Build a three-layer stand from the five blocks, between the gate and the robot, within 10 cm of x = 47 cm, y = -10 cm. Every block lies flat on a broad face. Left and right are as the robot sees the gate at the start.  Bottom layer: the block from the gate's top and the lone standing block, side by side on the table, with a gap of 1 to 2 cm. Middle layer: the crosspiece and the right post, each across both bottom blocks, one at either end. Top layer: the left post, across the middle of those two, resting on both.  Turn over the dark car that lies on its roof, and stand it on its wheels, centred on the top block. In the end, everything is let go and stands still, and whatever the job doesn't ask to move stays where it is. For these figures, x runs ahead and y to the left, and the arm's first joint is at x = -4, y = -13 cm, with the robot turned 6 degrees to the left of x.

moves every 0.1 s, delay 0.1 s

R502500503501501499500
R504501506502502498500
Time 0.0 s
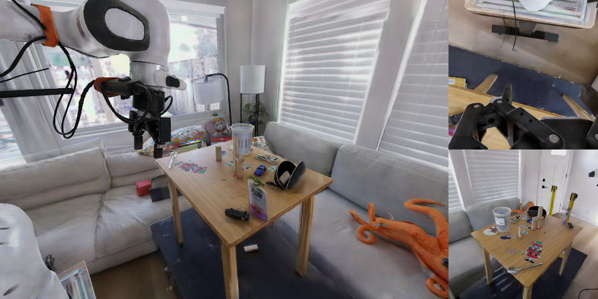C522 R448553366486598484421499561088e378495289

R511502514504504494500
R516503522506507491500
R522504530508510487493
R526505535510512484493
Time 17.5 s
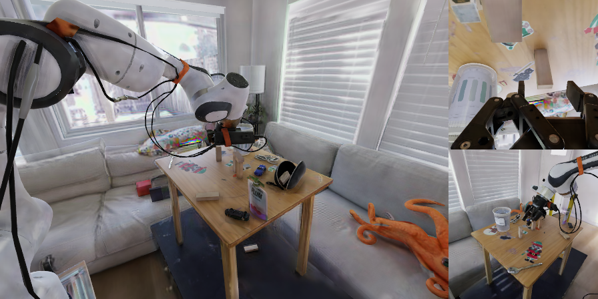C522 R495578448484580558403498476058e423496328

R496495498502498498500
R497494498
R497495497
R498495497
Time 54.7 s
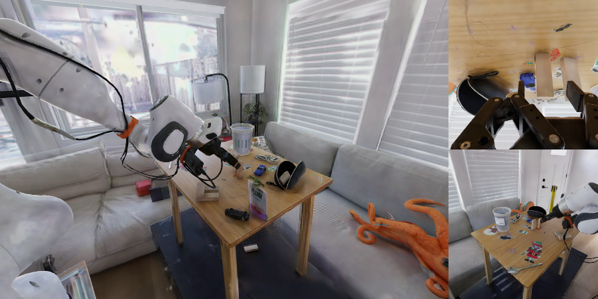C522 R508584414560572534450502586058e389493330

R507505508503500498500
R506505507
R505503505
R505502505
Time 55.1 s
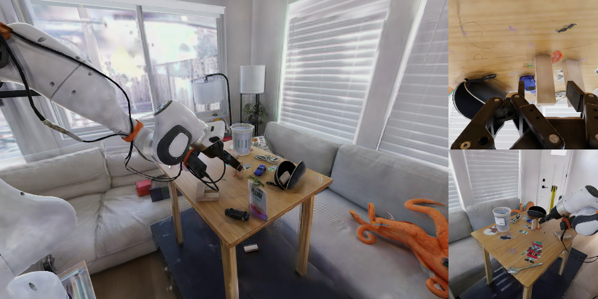C522 R510587415560572534450501587058e392493333

R505502505
R504500504
R503499503
R501497503
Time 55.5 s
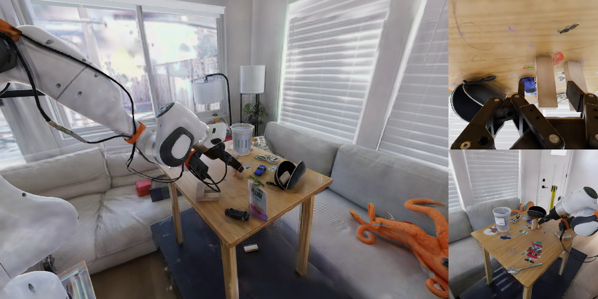C522 R512588416560572534450501587058e394493334

R501497503
R500497503
R500497503
R500498502
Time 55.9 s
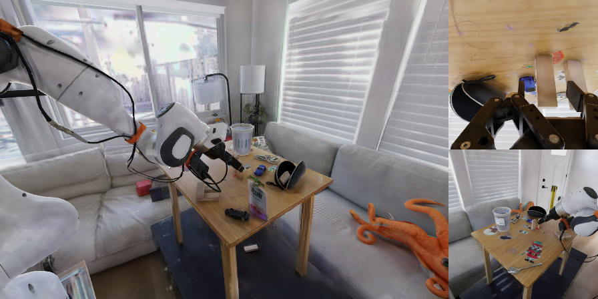C522 R512588416561571535450500587058e394493334

hold
hold
R500501498
R499502498
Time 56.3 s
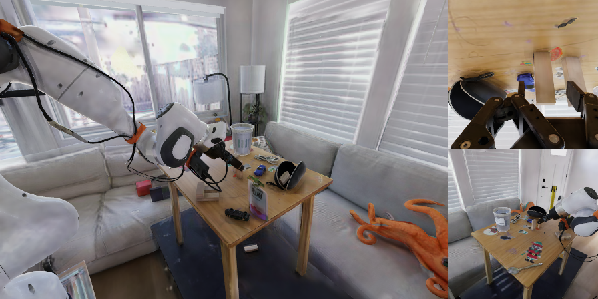C522 R512587417561570536450500586058e395494334

R499502498
hold
hold
hold
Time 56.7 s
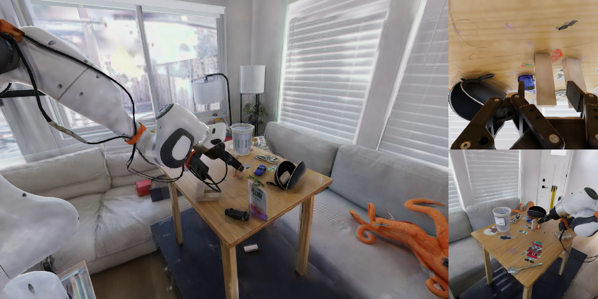C522 R512588417561571536450500586058e395494334

hold
hold
R500499500500500500460
R500499500500500500460
R500499500500500500460
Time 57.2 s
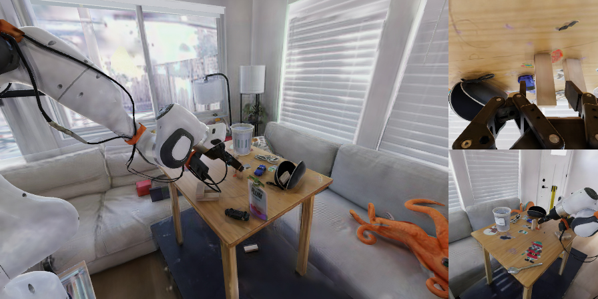C522 R512588417561571536450500586050e395494334

R500499500500500500460
R500499500500500500466
R500499500500500500475
R500499500500500500476
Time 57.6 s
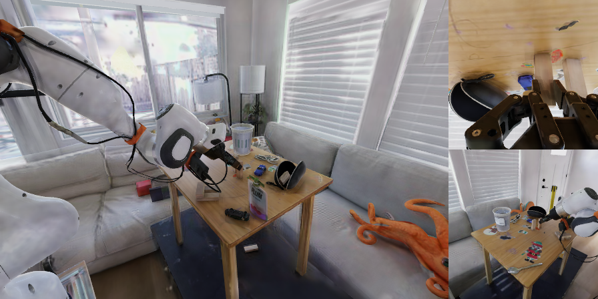C522 R512588417561571536450500586024e395493334

R500499500500500500476
R498496500
R497494500
R493490497498499501490
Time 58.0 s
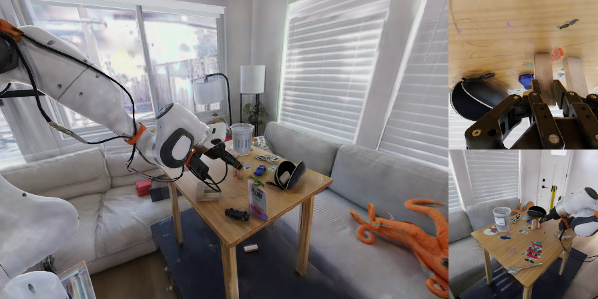C522 R512587416561570536450500587024e394493333

R490488494496498502490
R488489491491496505490
R486490489487494507490
R486494489483491509490
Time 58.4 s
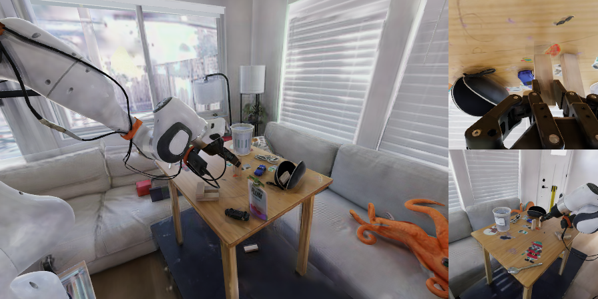C522 R510584415559573535448501585024e392492330

R486496490480489511490
R486498490479487512490
R486500491479486513490
R486501491479486514490
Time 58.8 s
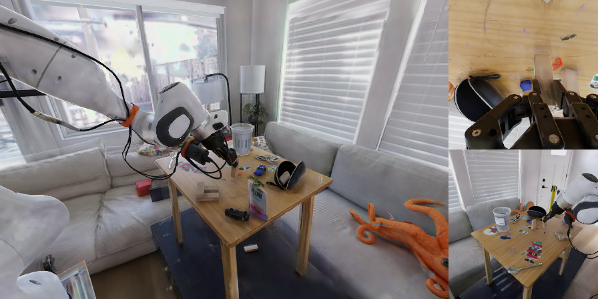C522 R507583411549583525440512579024e390492326

R486502492478485514490
R487503493478485515490
R488503494478484515490
R489504495479484516490
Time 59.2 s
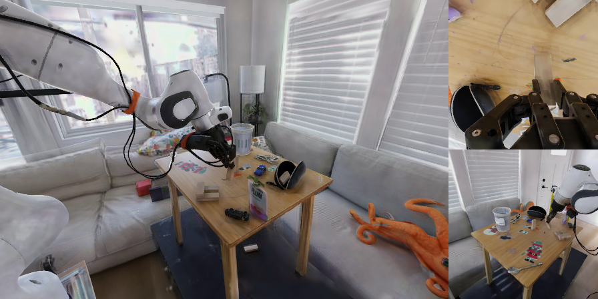C522 R503583406537592509430522568024e392491325

R489505496479484516490
R488505497479484516490
R488504498480484517490
R488503498480485517490
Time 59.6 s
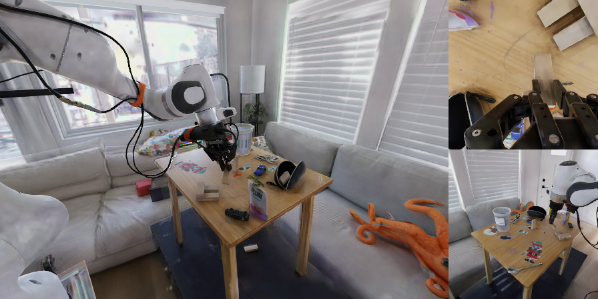C522 R500583402526596491419526552024e401491325

R489503498480485517490
R489503499480485517490
R488503499480485518490
R488503499480485518490
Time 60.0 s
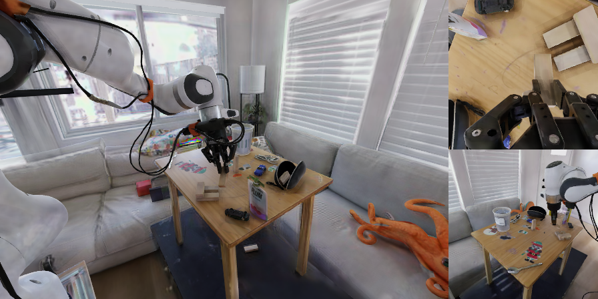C522 R497584398517595472411526536024e414493325

R488502499480485519490
R488502499480485519490
R488502499480485518490
R488502498480486518490
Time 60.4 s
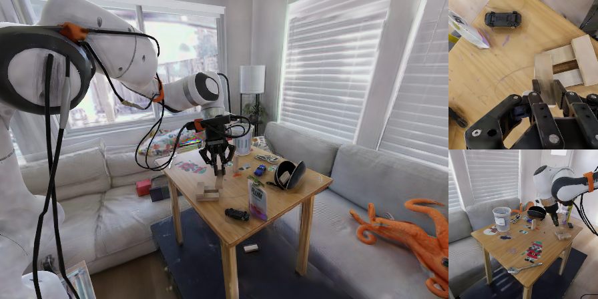C522 R494584395509588453404520519024e427498328

R488502497480486518490
R489501497481487517490
R491501498483488516490
R493500500487491514490
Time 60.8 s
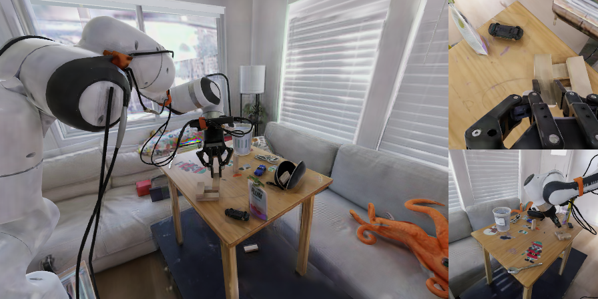C522 R491585393506577437401511504024e436503334

R495499501491494511490
R496498502495496509490
R497496502497497507490
R497496502498498506490
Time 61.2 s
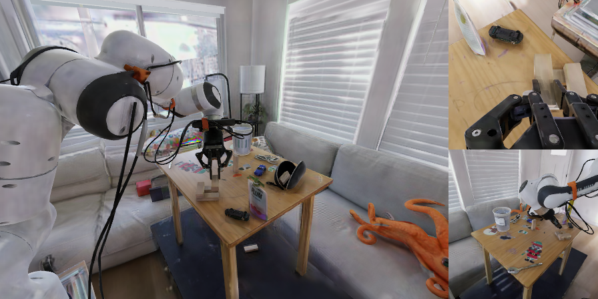C522 R490586392504572430400505499024e440507338

R497496501499498506490
R497500502499498505490
R497505502499498504490
R497511502500499503490
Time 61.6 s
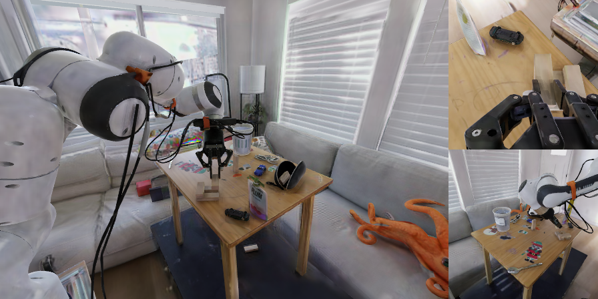C522 R490586392504571430400502497024e440508338

R497514501
R498514500
R499514501
R499514501
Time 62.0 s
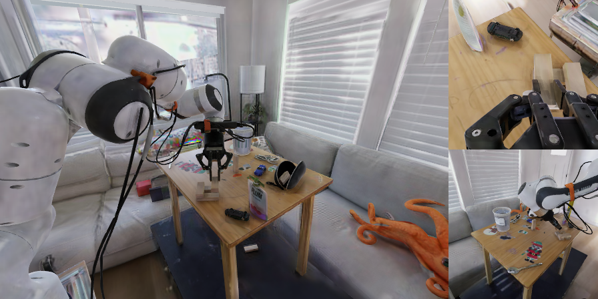C522 R490588392502570429400500497024e442509339

R499514502
R498515502
R498513501
R498510501
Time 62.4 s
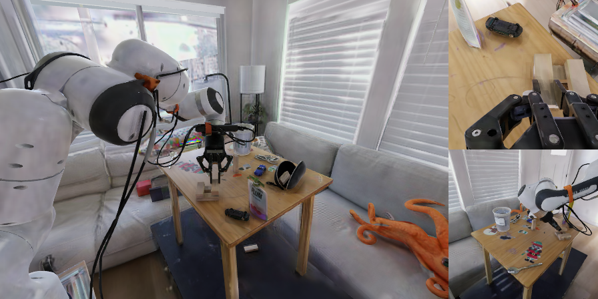C522 R490591392501570429400499497024e442510339

R499507501
R499506501
R499505501
R499505501
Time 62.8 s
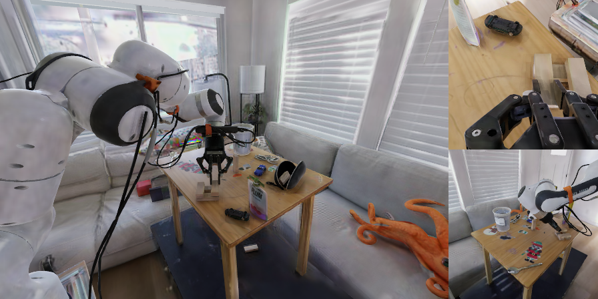C522 R490592393501570429400498497024e443510339

R499504500
R499502499
hold
hold
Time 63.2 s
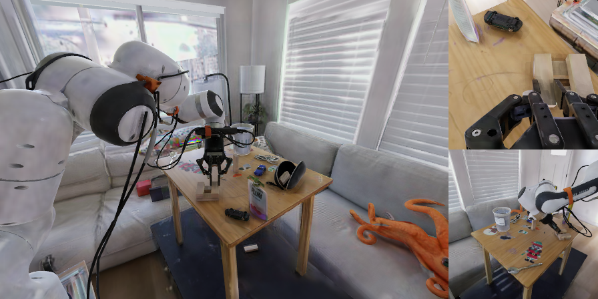C522 R489593393502571430400499497024e443510339

hold
hold
hold
hold
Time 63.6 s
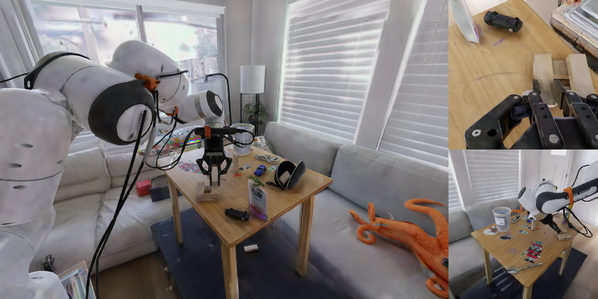C522 R489593393503571430400500496024e442510339

hold
hold
hold
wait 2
R499500500500500501514
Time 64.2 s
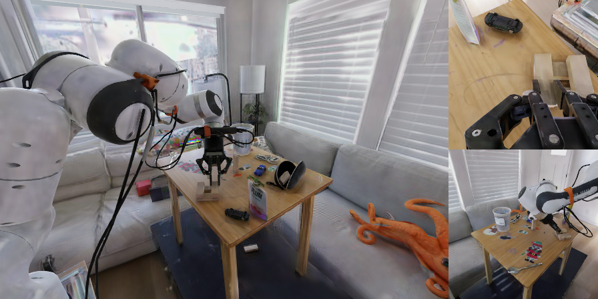C522 R490593393503571430400501496024e442509339

R499500500500500501514
R499500500500500501514
R499500500500500501506
R499498500
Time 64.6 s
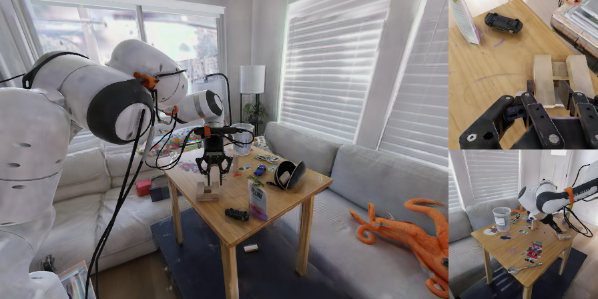C522 R490593393503571430400501496038e442509339

R499496500
R499491500
R499485500
R499478500
R499473501501501501500
R499474504504504499500
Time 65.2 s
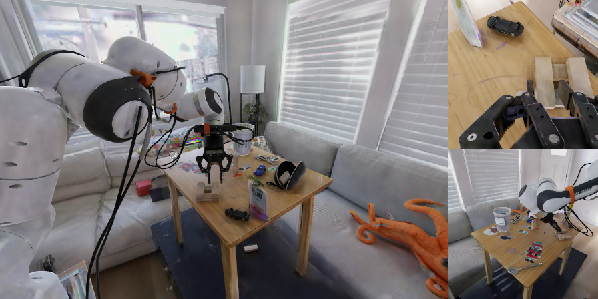C522 R490590393504571430400502496038e441508338

R499477507507506498500
R500483510512509495500
R501489514516512492500
R502493516518514489500
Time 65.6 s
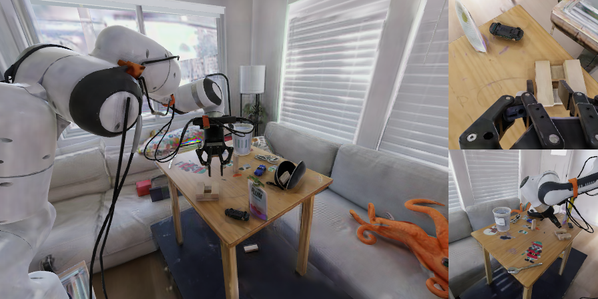C522 R491584395503576435400506502038e438505337

R501496516519514488500
R500497515519515487506
R499497514519515487506
R499497513518515486506
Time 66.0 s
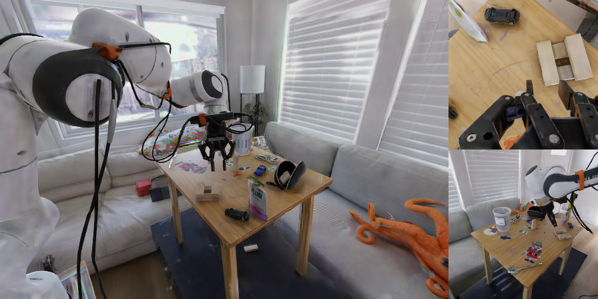C522 R493583401505588452403515518042e432501332

R499497512518515486500
R499497512518515486500
R499497512518515487500
R499497511518515487500
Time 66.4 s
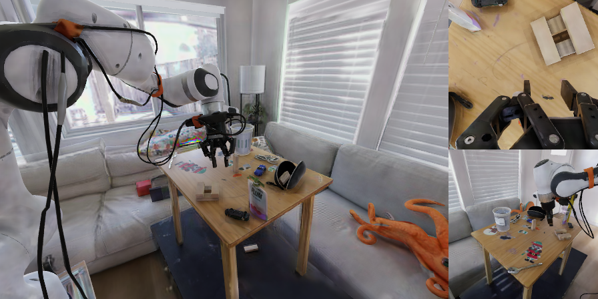C522 R495582406512594469409523535045e423496328

R500497511518515487500
R500496511518515486500
R500496510518515486500
R500496511518515486506
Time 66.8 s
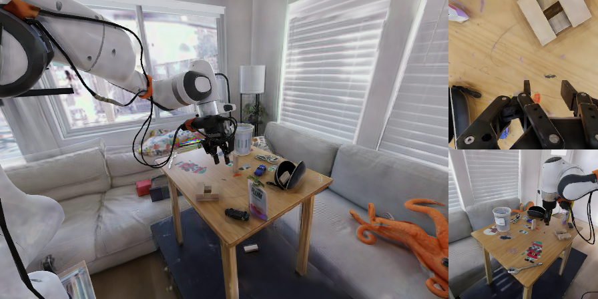C522 R497581411521597486419525552045e412493326

R500496510519515487506
R501496511519515487511
R501496511519515487507
R501497512518515487505
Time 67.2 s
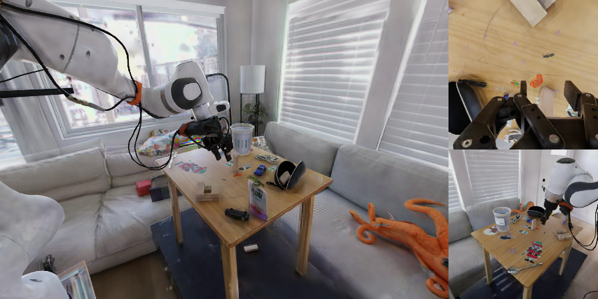C522 R499580416534594502431523568056e402491325

R500497513518515488500
R500497513519515488500
R501497514518515488500
R500499509512511491500
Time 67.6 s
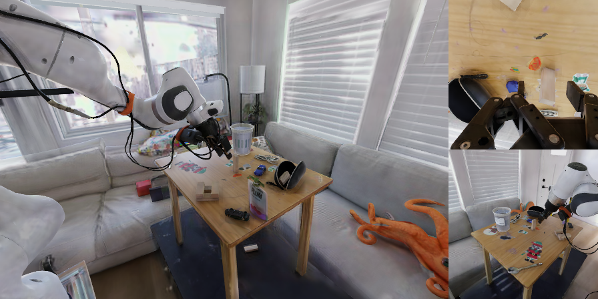C522 R500578420546587515445515582059e395491324

R500499509510509491500
R501498511510508491500
R502498512511509491500
R500499510507506494500
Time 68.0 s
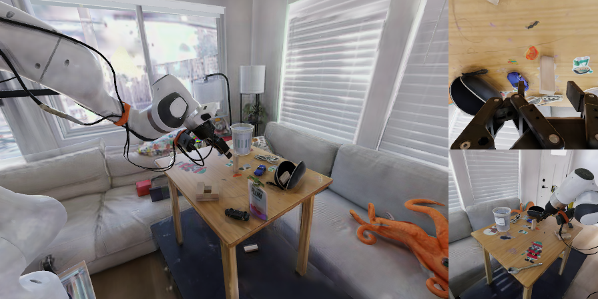C522 R501578422556580521455509589059e391492326

R500499510507506494500
R500497511508507493500
R500497511507506494500
R499498509506505495500
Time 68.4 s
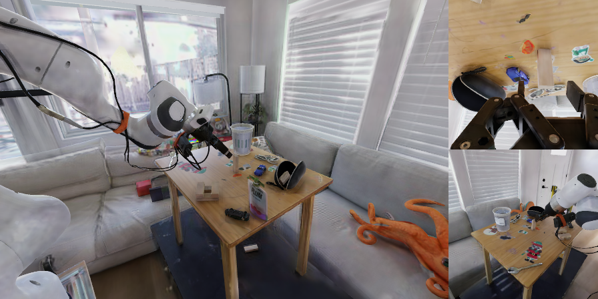C522 R502578424562575524461503592059e389492328

R499497509505504495500
R500497508503502496500
R499498507501501497500
R499498507
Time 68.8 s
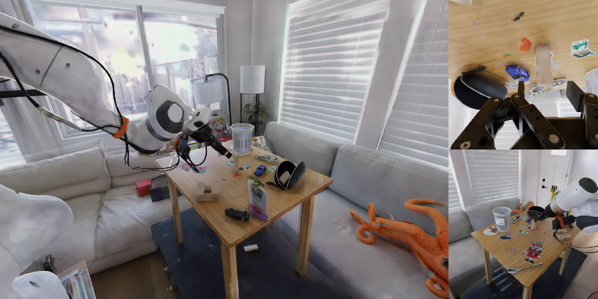C522 R502578425565572524465500594059e386493331

R498497508
R498497508
R499497507
R500497506
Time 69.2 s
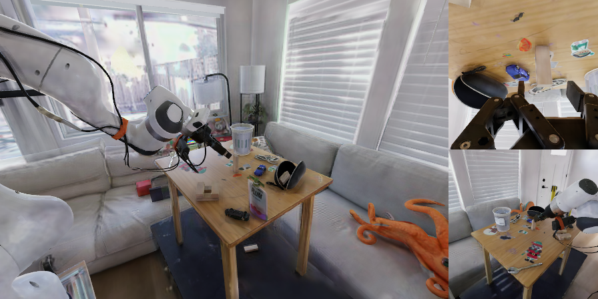C522 R501578425566571524465501594059e385494331

R501497504
R501497503
R501499501
hold
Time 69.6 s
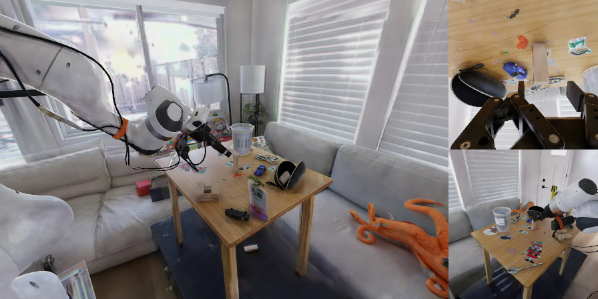C522 R502577426567570525465500594059e385494332

hold
hold
R502504501
R503507502
R509514504
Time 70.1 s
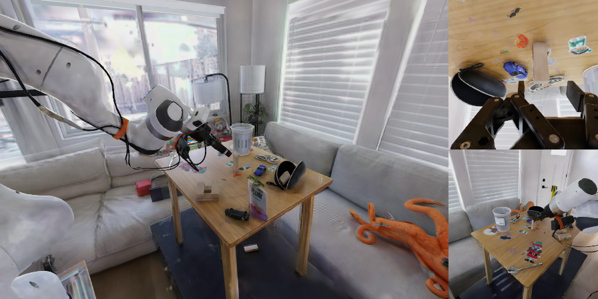C522 R502577426567570524465501594058e386494332

R512518506
R512516506
R511514507
R510511508
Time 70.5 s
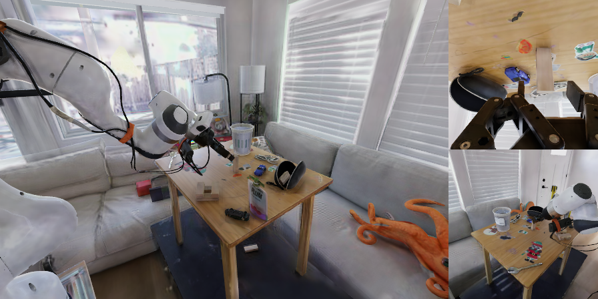C522 R505582427567571523466502594058e389494336

R508509508
R506507507
R505506506
R504504506
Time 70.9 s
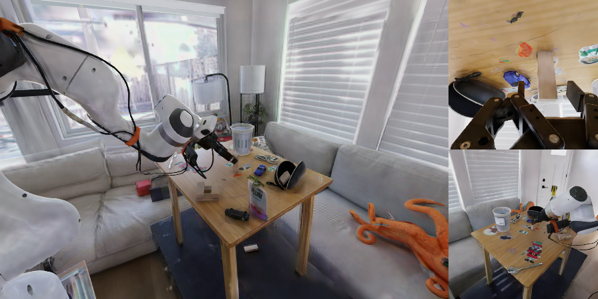C522 R508585428567571523466502594058e393495338

R504504506
R505504506
R504503505
R503501504
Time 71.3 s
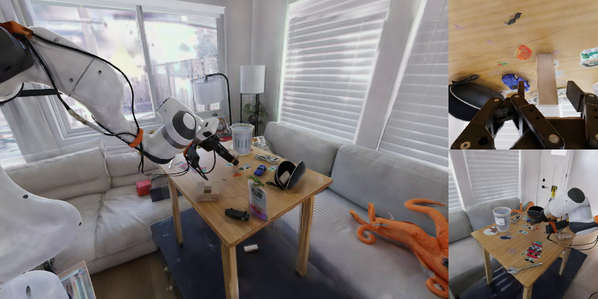C522 R509588428566571523465501594058e394496340

R501499503
R500497504
R500497504
R500497503
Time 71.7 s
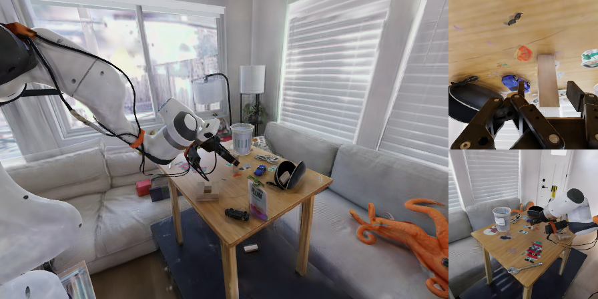C522 R509588429566571524465501594058e395496340

R500498502
hold
hold
hold
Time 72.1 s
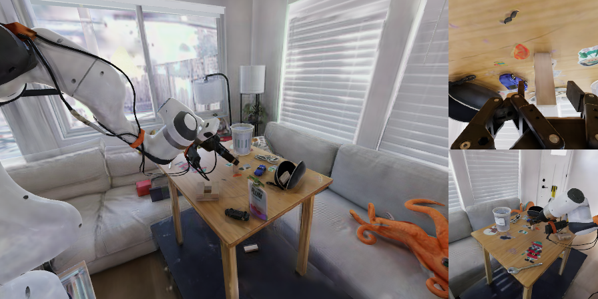C522 R509588430566571525465500594058e395496341

hold
R501500499500501500460
R501500499500501500460
R501499499500501500460
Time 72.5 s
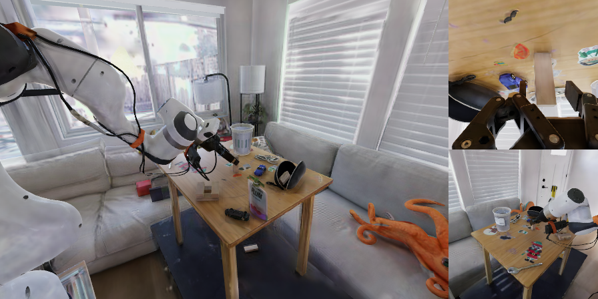C522 R509588430566571525465500594050e395496341

R500499500500501500460
R500500500500501500465
R500500500500500500475
R500500500500500500476
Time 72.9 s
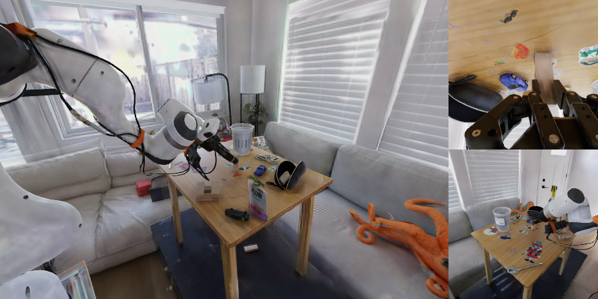C522 R509588429566571525465500594025e395496341

R500500500500500500476
R499497499
R497494499
R494488496500501502490
R489484494499501504490
R484487489497501511490
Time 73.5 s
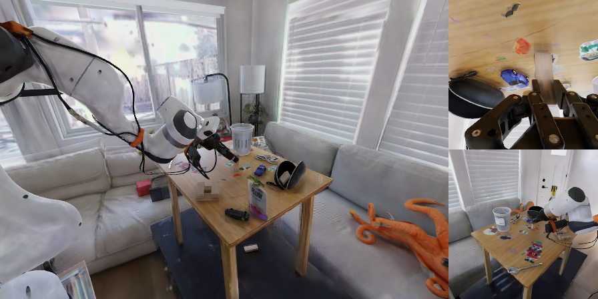C522 R510585429567570524466500594025e394495339

R480493485496501517490
R479504482495501525490
R479514480494500530490
R478520480494500533490
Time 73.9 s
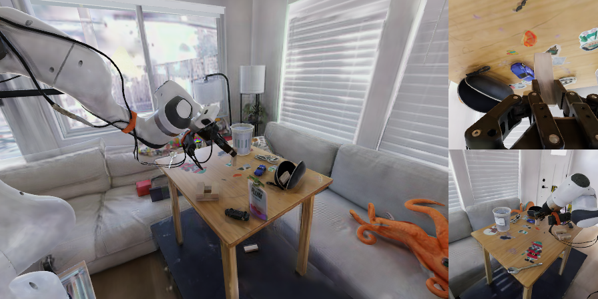C522 R507577424561577520472498596025e393493331

R478521480494499534490
R477521481494499534490
R477519482494499534490
R477519483495498535490
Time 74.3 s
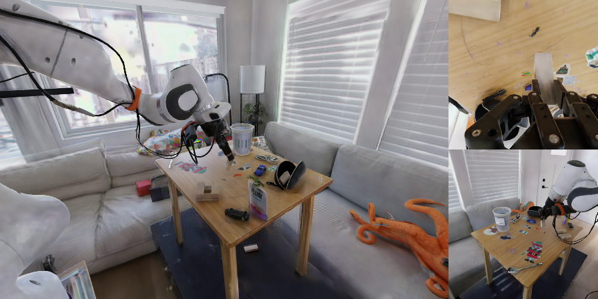C522 R504578416538591513478496597025e397491326

R477518484495498535490
R477517485496498536490
R477516486497499536490
R477516486498499536490
